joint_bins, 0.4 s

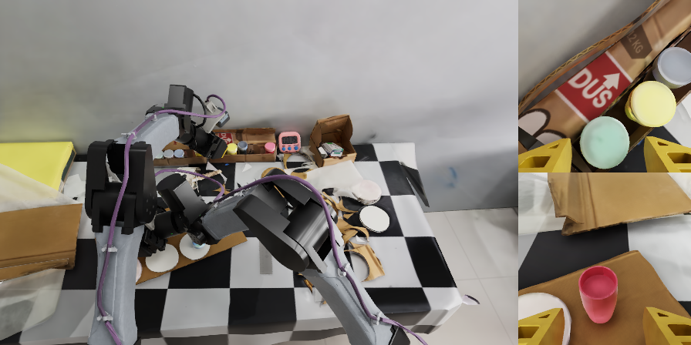R joints 49 133 80 24 -37 -16, 298 272 51, -1 92 -38, 100 -1 -4, 43. L joints -9 139 117 -35 24 29, 575 76 60, 43 -47 -77, -71 -70 4, 41. Camera -110 2 723, 66 -5 -75, -7 -100 0

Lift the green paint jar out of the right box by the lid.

127 124 125 126 127 127 120 128 128 125 131 129 129 114
